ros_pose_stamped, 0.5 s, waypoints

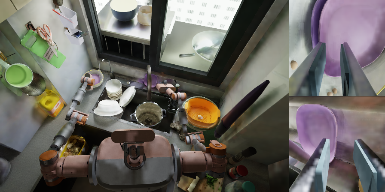R 756 -226 325, 84 22 -49, 12 -97 -23, 24. L 825 409 257, 55 2 -84, 84 4 55, 15. Camera -173 -20 1507, 56 -4 -83, -4 -100 2
right_pose: {position: {x: 0.7562, y: -0.2256, z: 0.3251}, orientation: {x: -0.862, y: 0.003, z: -0.489, w: 0.131}}
right_gripper: {position: 0.0237}
left_pose: {position: {x: 0.8255, y: 0.4091, z: 0.2568}, orientation: {x: 0.661, y: 0.694, z: 0.203, w: 0.200}}
left_gripper: {position: 0.0147}

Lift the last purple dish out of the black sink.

right_pose: {position: {x: 0.7818, y: -0.2128, z: 0.3002}, orientation: {x: -0.861, y: 0.020, z: -0.491, w: 0.132}}
right_gripper: {position: 0.0240}
left_pose: {position: {x: 0.7938, y: 0.4003, z: 0.3082}, orientation: {x: 0.661, y: 0.694, z: 0.203, w: 0.199}}
left_gripper: {position: 0.0128}
